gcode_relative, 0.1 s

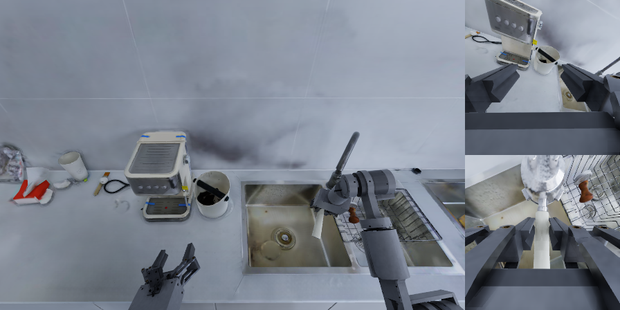R 587 -344 254, 39 -17 -91, -42 -91 -1, 21. L 363 146 408, 91 -6 -40, 7 -95 31, 66. Base. Camera 105 2 992, 73 0 -68, 0 -100 0

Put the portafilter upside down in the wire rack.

T1 G91 G1 X-0.2 Y-2.0 Z-0.8 A-0.1 B0.0 C-0.2 S0.0
